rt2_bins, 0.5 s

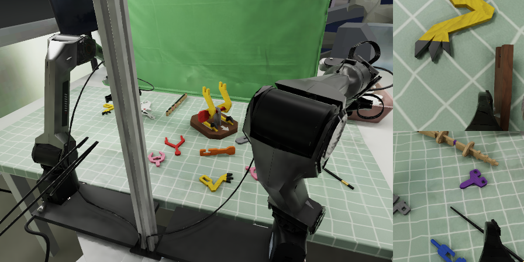R 278 -369 227, 75 -7 -66, -9 -100 1, 34. L 444 379 43, 31 36 -88, 75 -67 -1, 32. Camera -390 -207 531, 81 25 -54, 29 -96 0

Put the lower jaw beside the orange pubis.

0 128 128 128 128 128 128 171 130 131 118 128 128 128 174
